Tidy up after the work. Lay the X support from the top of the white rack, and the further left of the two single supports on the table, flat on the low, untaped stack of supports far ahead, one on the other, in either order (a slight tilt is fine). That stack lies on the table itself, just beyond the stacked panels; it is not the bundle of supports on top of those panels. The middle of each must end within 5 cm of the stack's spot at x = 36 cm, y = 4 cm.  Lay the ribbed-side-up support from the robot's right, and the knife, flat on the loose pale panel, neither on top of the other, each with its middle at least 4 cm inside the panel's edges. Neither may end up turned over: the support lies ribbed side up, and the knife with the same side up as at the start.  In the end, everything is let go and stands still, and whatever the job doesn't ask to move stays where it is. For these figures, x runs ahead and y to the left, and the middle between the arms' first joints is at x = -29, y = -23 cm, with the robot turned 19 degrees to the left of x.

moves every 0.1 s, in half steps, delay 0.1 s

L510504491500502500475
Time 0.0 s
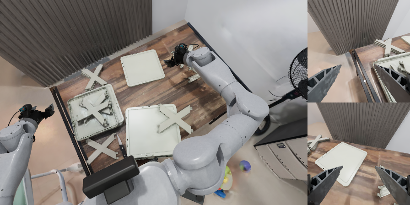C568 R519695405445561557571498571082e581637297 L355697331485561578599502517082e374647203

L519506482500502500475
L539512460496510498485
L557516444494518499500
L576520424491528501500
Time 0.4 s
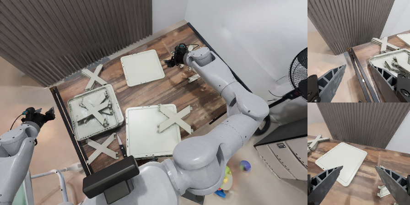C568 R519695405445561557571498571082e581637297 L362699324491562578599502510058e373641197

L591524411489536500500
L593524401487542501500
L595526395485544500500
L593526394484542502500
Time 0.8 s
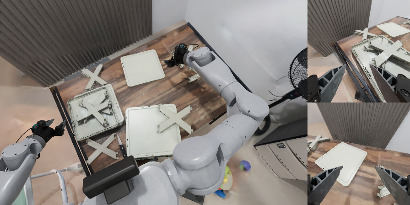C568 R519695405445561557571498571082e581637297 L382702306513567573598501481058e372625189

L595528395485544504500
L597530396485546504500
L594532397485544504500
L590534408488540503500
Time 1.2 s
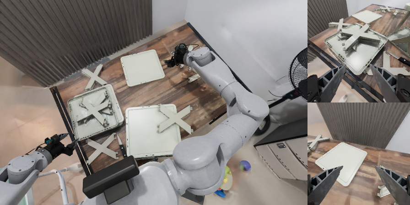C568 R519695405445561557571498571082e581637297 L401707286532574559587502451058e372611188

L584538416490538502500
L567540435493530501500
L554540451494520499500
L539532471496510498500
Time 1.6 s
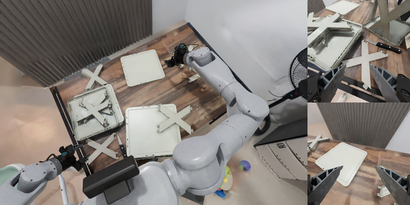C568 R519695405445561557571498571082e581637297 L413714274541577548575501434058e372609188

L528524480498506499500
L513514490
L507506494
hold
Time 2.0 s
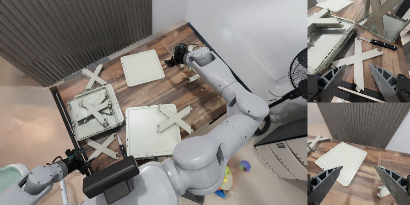C568 R519695405445561557571498571082e581637297 L417717271543577546572500431058e372613188

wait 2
L501512498
L502520501
L507534505
L509542508
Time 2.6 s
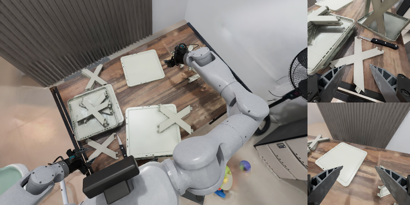C568 R519695405445561557571498571082e581637297 L418721271543578546572501431058e372618188

L508542508
L505538504
L503532499
L503526499
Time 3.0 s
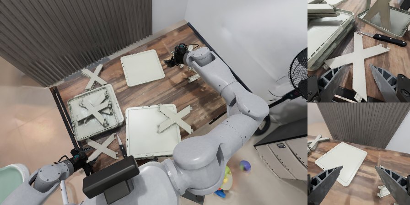C568 R519695405445561557571498571082e581637297 L418728272543578546572501431058e373626187

L501518498
L501512498
L501506498
hold
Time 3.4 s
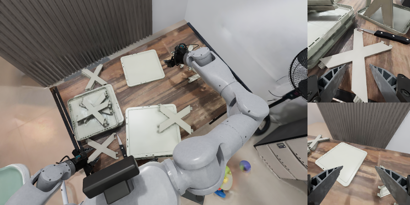C568 R519695405445561557571498571082e581637297 L419731272543578546573501431058e373629187

hold
hold
L500502500498498499460
L500502500498498499460
L500502500500500500460
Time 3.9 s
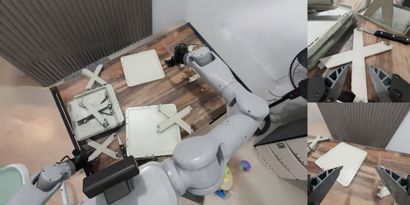C568 R519695405445561557571498571082e581637297 L419732272543578546573500431031e373630187

L501502498500500500470
L499502497500500500470
L498500499500500500470
L501500487
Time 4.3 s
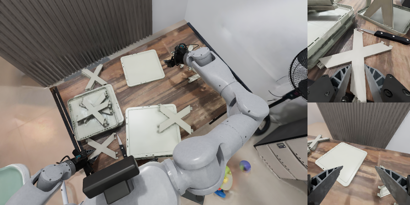C568 R519695405445561557571498571082e581637297 L419732272543577546573500431031e373629187

L504498476
L507498459
L509498449
L508498456
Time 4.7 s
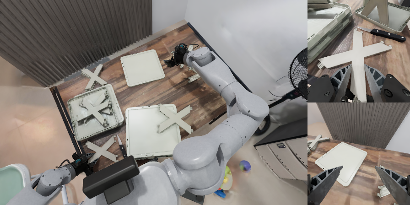C568 R519695405445561557571498571082e581637297 L420732266543577546573501432031e373624187

L507498464
L505498483
L502498494
hold
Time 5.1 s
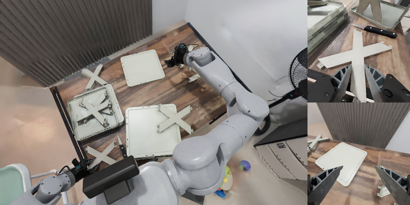C568 R519695405445561557571498571082e581637297 L420732261543578546573500431031e372619187

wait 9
L496486498
L492474494
L494448493
L499428491
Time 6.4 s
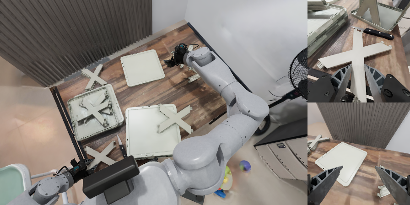C568 R519695405445561557571498571082e581637297 L420726260544577546573499432031e372612189

L505420498502498501490
L507426503503496499490
L503434529503496499490
L493442556503494499490
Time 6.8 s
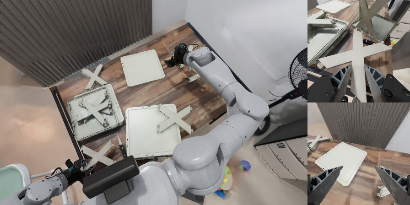C568 R519695405445561557571498571082e581637297 L421711261543576548575499434031e373599191

L483446595504492500490
L477450619504490500490
L475454629507490499490
L474462626507490499490
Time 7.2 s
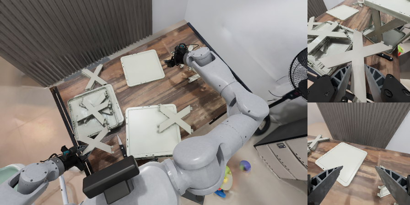C568 R519695405445561557571498571082e581637297 L418702281541576550579499438031e373609190

L470466631507488499490
L470466640507488499490
L472466647508486497490
L475466650509486495490
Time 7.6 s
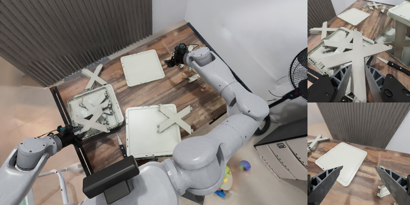C568 R519695405445561557571498571082e581637297 L411698306535576554584500445031e374639196

L472476645505486498490
L471480644503486499490
L474486641501486498490
L474492641500484500490e517504627
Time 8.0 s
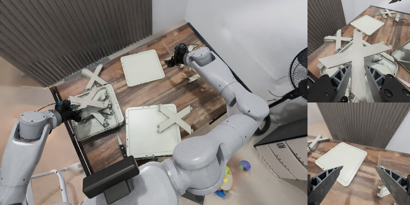C568 R519695405445561557571498571082e581637297 L404696334530576558589500454031e378654219

L476500638500482500490e522492625
L474506637499482502490
L481522635497480501490
L485532631497480501490
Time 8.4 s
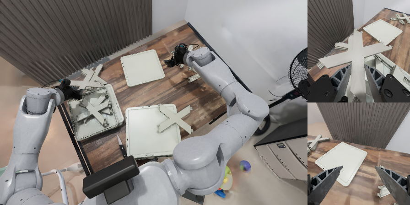C568 R519695405445561557571498571082e581637297 L398698361521576561594500467031e385654243

L497552608497482501490
L502564586497482501490
L509570554496488498490
L513566532496494498490e546490546
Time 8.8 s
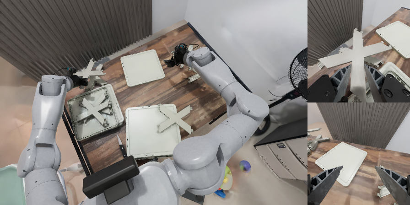C568 R519695405445561557571498571082e581637297 L398710379514577562597500477031e396652261

L507548514
L506532507
L502514505
L502504501
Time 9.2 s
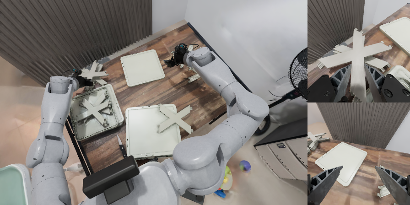C568 R519695405445561557571498571082e581637297 L399718380514578561598499479031e402651266

hold
hold
hold
hold
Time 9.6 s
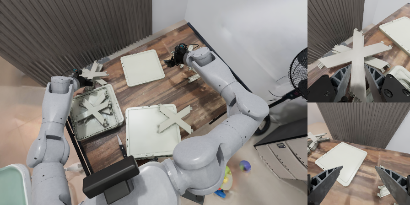C568 R519695405445561557571498571082e581637297 L400718380514578561598499478031e403651266

L499510502
L499522502
L504528502
L504528500
L504520500
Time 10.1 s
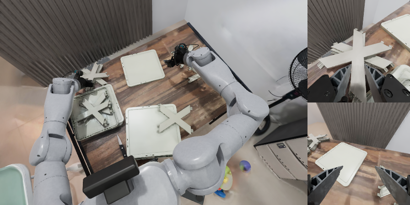C568 R519695405445561557571498571082e581637297 L399722381514578562598500479031e404651267

L503516499
L502512496
L502512494
L502508496
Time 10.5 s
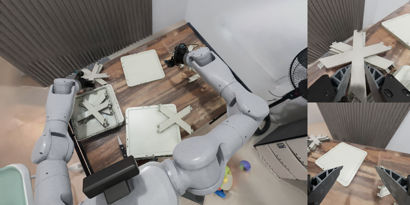C568 R519695405445561557571498571082e581637297 L399723381514577562598500479031e406651269

L502508496
L502506496
L502504496
L502504496
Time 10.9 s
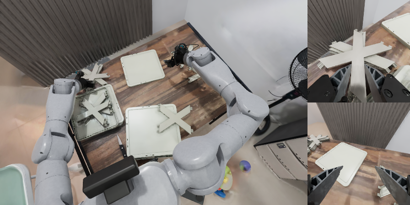C568 R519695405445561557571498571082e581637297 L399724381514577562598500479031e406651269

L502504496
hold
hold
hold
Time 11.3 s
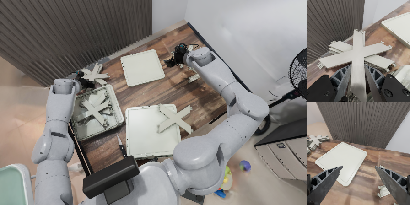C568 R519695405445561557571498571082e581637297 L400724381514578562598500478031e406651268

hold
R500500500500500500475 L500500500500498500527
R500500500500500500475 L500500500500498500527
R512504497500500500486 L496486498502500501523
R525508493 L489470500502500501506
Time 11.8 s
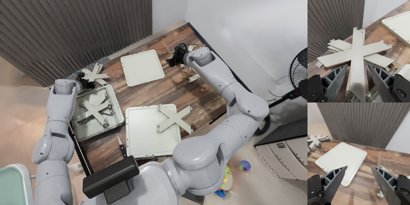C568 R520694405444560557570498571058e582636297 L399724380513578561598500479056e404652267

R554520486493502495500 L469450487504498500500
R575528482491504492500 L450438474505496498500
R602536476487508486500 L418432454512492498500
R619542471482508481500 L403432441513488499500
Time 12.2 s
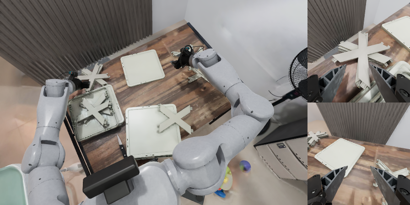C568 R532699401448566554572499570058e584633295 L391714375513576564598499481057e395654257

R629546468478510480500 L397432425513476499500
R631546469478510480500 L405424422515468500500
R631546469478510480500 L421422425511470500500
R630542471479510482500 L432424431504472500500e467496425
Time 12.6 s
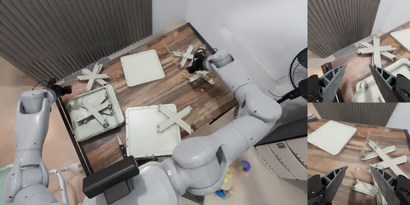C568 R558709394461580545576500566058e586630293 L371701359499571570600500501057e384657238

R620536475484508487500 L447434447504480502500e471486446
R607532479487508490500 L450448454501486503500
R582530481492506494500 L467470471500490500500
R567524485 L475482483502492501500
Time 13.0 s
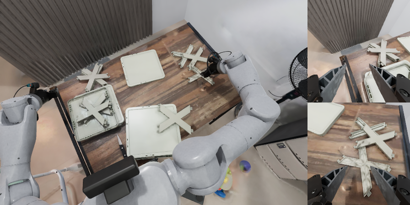C568 R580715390470587539579500562058e586631293 L361691349491571570599500513057e379655229

R547518487 L491494492e486480487
R533516488 L496494498e482474490
R513510495 L496492500
R504506495 L498490504
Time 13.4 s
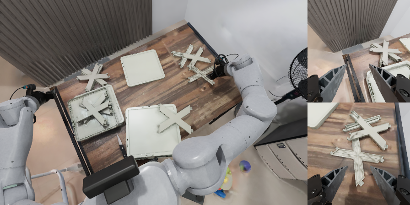C568 R587718388470587539579500561058e585633294 L360691348490571570599499515057e377653226

L498492504
L500492504
L501494503
L500496500
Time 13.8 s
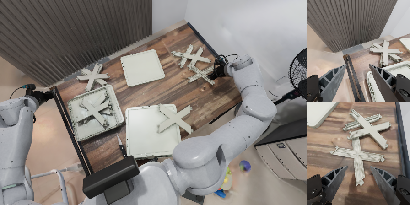C568 R586718388470587539579500562058e585633294 L360691348490571570599500515057e377653226

hold
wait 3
R500514500
R499526502
R496542500
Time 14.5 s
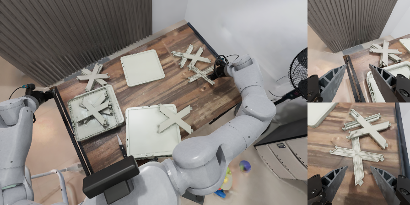C568 R587720388471587539579499561058e584634295 L360690348490570570599500515057e377653226

R493548501497502501500
R494544499
R490536502
R493524501
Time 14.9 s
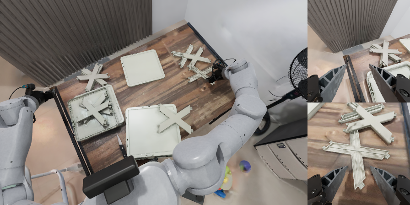C568 R587728387471588538579500561058e581639297 L360690348490570570599500515057e377653226

R493516501
R495508502
R495504502
R495500502
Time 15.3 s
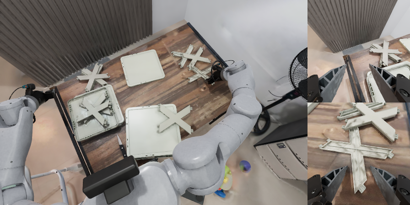C568 R587730388471588538580500561058e579641298 L360690348490570570599500515057e377653226

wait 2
R497500501502500501495
R497502501500500500495
R501500498500500500495
R499498502502500501495
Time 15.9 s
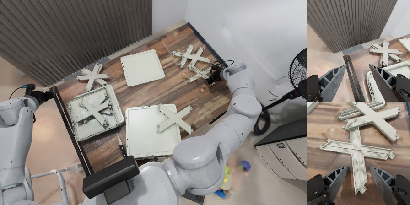C568 R586730388471588538579500561052e579641298 L360690348490570570599500515057e377653226

R500500500500500500495
R503500499500500500495
R502500501500500500495
R500500500500500500495
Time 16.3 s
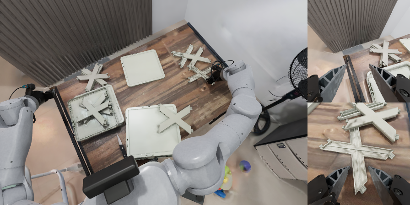C568 R587730388471588538579500561045e579641298 L360690348490570570599500515057e377653226

R497500501500500500495
R497500501500500500495
R501500498500500500495
R501500498500500500495
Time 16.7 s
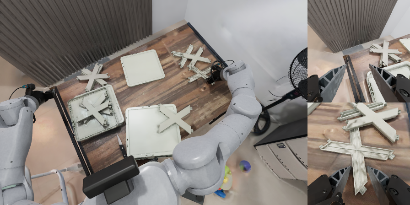C568 R586730388470588538579500561038e579641298 L360690348490570570599500515057e377653226

R503500499500500500495
R502500501500500500495
R499500502500500500495
R495500502500500500495
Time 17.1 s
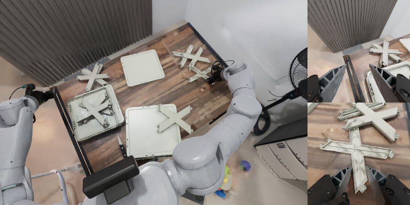C568 R587730388471588538579500561033e579641298 L360690348490570570599500515057e377653226

R497500501500500500495
R500500500500500500495
R501500498500500500508
R496502494
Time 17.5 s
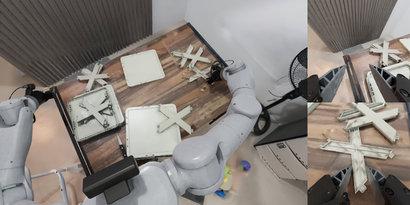C568 R586730388471588538579500561033e580641297 L360690348490570570599500515057e377653226

R492504488
R487504475
R480504465
R478504456
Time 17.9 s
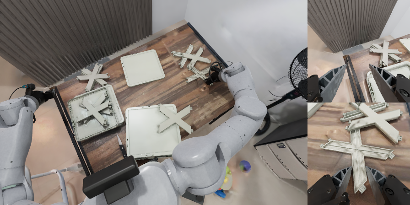C568 R582730385470587540580500560033e584637294 L360690348490570570599500515057e377653226

R477504451
R479504454
R480504456
R485504465
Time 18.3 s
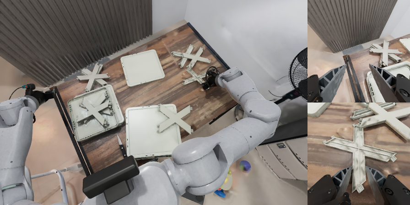C568 R577730378470587539580500560032e588630289 L360690348490570570599500515057e377653226

R490504472
R497504486
R501504492
R502504494
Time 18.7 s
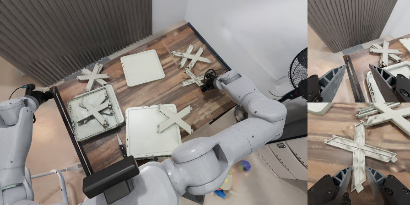C568 R575731375470587539579500561032e590627288 L360690348490570570599500515057e377653226

R502504494
R502502494
R502502494
R503502497
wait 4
R495502496
R492502492
